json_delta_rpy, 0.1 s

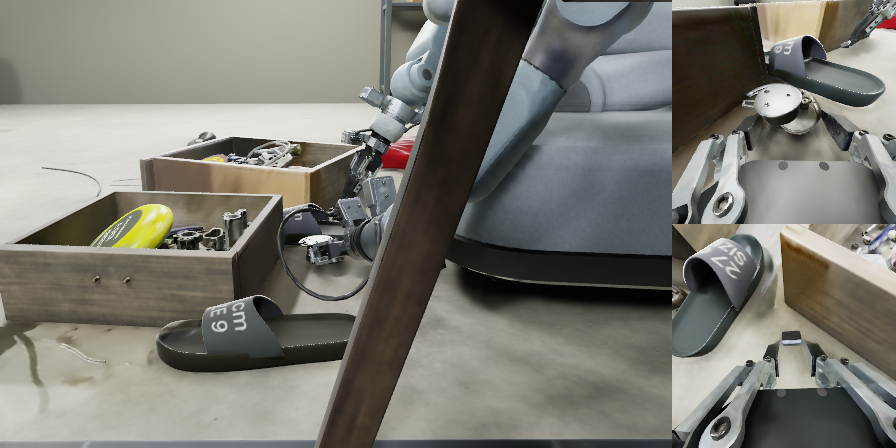R 221 -167 45, 48 20 -86, 40 -92 1, 30. L 227 114 15, 52 -74 -42, -82 -58 0, 76. Camera 95 1050 373, 12 -95 -30, -99 -12 0

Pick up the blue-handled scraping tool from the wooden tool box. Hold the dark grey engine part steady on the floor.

{"right": {"position": {"x": 0.5, "y": 4.0, "z": 15.6}, "rotation": {"roll": -0.4, "pitch": 0.1, "yaw": 1.2}, "grip": 0.00}, "left": {"grip": 0.35}}
